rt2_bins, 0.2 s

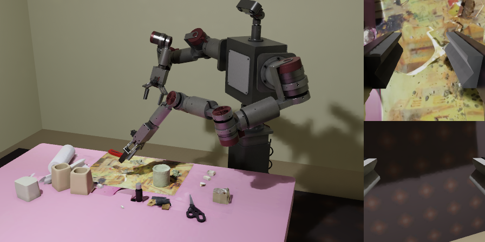R 312 -465 144, 30 1 -95, 65 -74 20, 82. L 594 84 88, 52 -30 -80, -69 -69 -19, 42. Camera 946 1736 869, -33 -88 -34, -94 35 0

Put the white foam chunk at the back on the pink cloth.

0 128 128 128 128 128 128 2 170 141 126 101 123 167 121
